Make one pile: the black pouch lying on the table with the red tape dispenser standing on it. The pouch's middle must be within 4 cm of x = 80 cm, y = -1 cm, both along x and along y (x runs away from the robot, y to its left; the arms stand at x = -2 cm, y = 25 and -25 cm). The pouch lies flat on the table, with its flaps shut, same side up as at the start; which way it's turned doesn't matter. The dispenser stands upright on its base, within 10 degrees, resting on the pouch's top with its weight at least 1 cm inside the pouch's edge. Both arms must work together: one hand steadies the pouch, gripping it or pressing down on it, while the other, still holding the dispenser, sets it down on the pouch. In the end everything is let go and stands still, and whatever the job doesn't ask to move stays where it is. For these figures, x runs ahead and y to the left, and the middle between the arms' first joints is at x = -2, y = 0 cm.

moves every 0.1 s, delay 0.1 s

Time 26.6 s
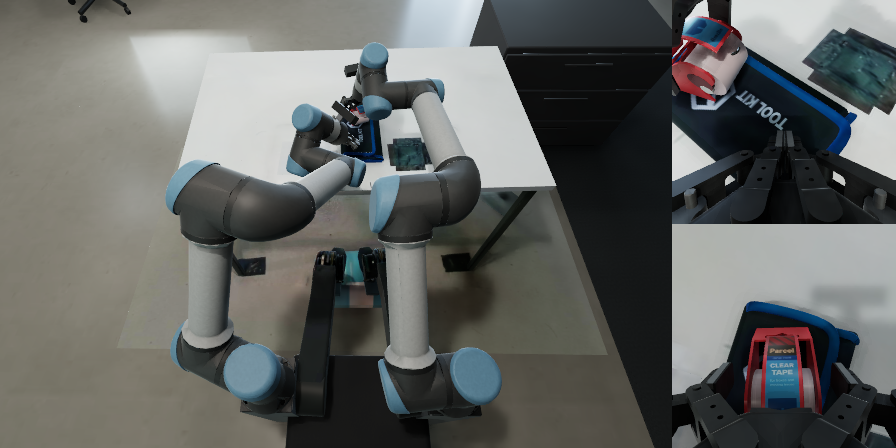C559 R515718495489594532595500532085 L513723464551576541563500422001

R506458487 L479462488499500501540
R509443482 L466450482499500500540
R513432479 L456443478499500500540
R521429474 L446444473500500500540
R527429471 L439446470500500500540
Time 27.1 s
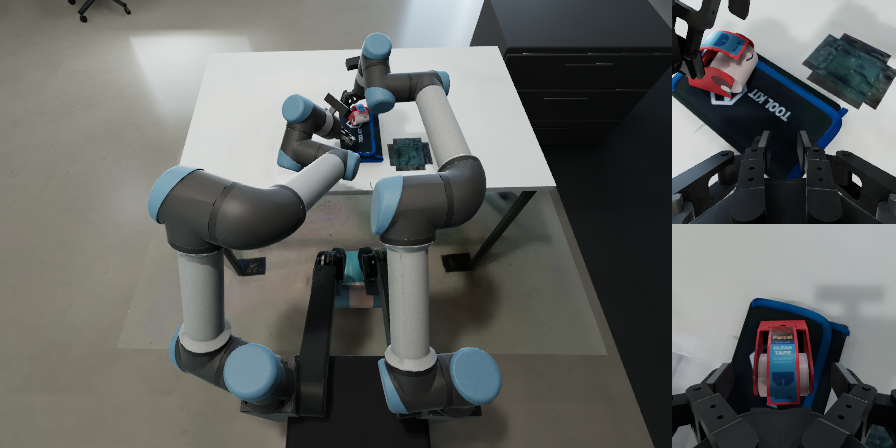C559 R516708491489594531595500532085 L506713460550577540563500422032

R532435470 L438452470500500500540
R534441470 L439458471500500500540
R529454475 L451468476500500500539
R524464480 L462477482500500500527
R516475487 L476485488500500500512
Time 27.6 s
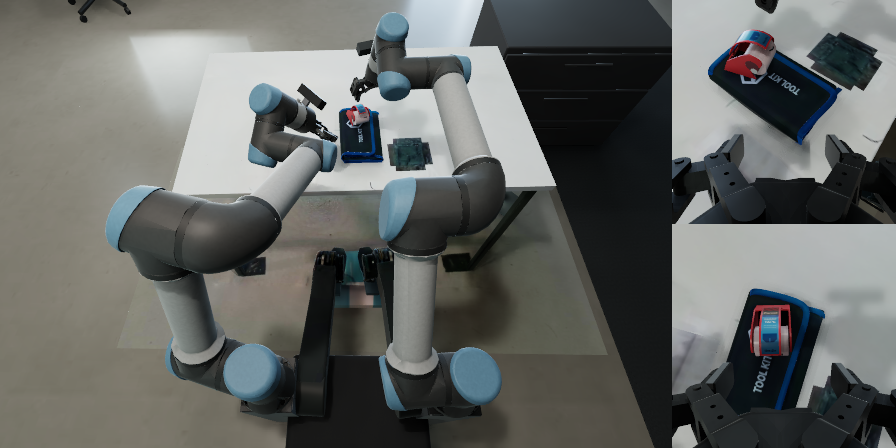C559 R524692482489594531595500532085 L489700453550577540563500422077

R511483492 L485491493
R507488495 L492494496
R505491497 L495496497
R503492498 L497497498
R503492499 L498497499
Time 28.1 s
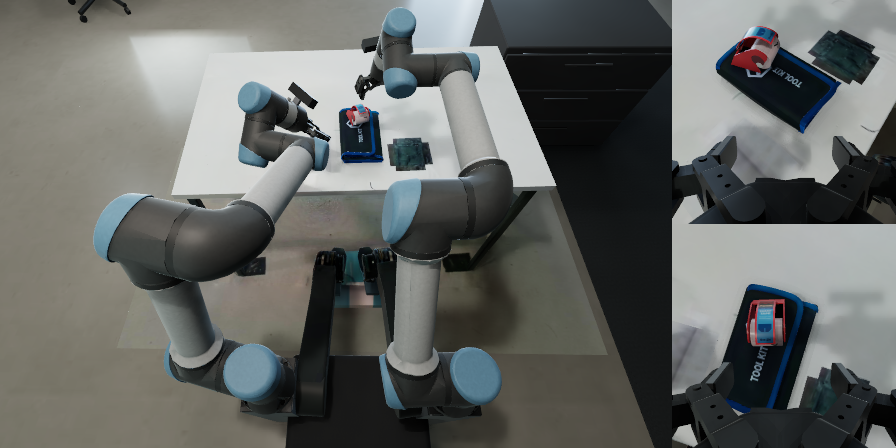C559 R527688480489594531595500532085 L485698451550577540563500422085

R502493499 L499498499
R502495499 L499498500
R501496500
R500498500
hold
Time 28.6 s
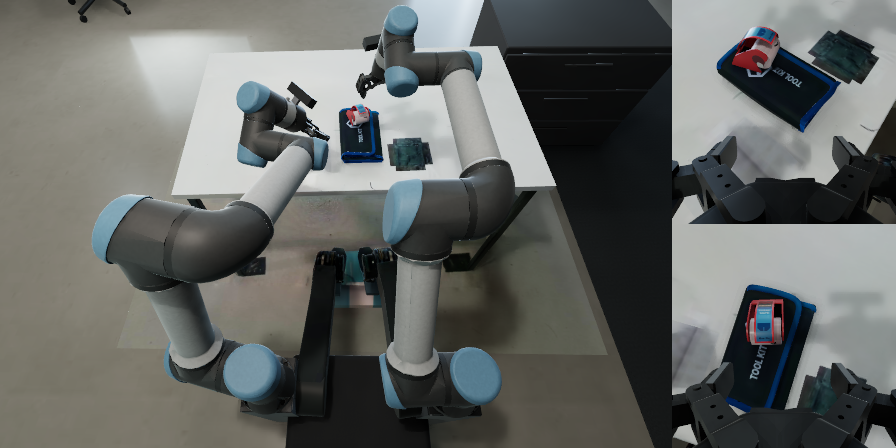C559 R528686479489594532595500532085 L484697451550577540563500422085

hold
hold
hold
hold
hold
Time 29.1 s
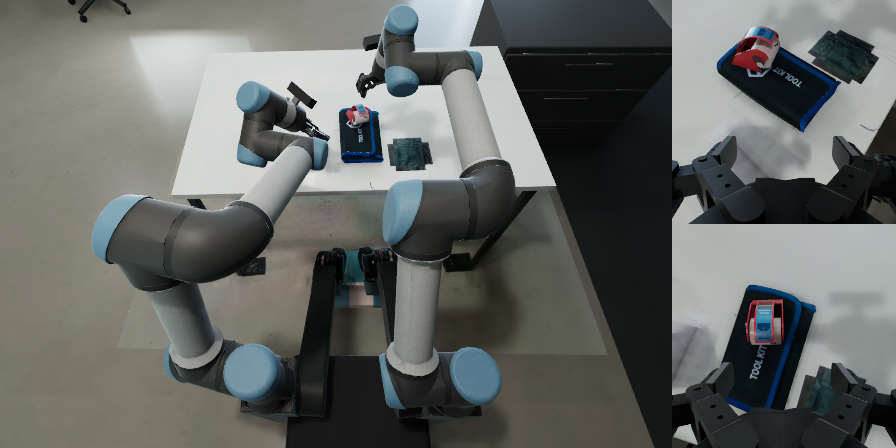C559 R528686479489594532595500532085 L484697451550577540563500422085

hold
hold
hold
hold
hold
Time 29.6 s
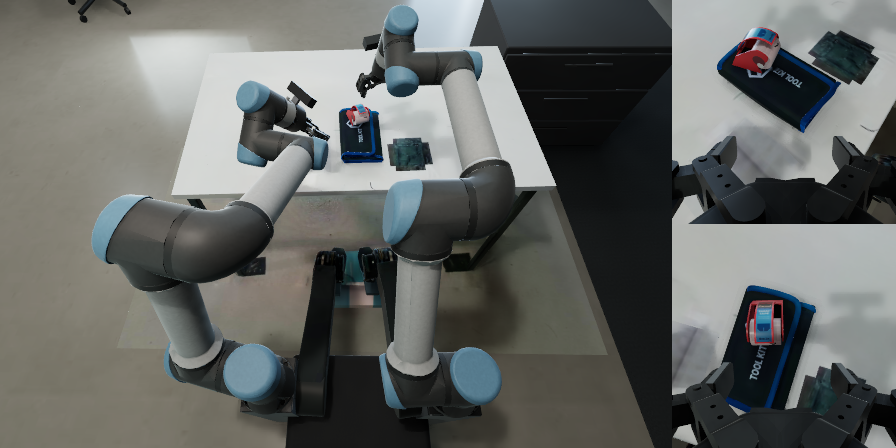C559 R528686480489594532595500532085 L484697451550577540563500422085

hold
hold
hold
hold
hold
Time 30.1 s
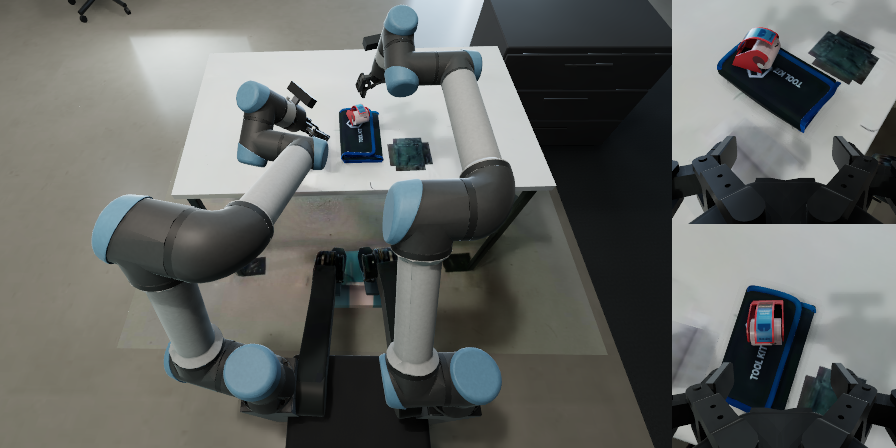C559 R527686480489594532595500532085 L484697451550577540563500422085

done
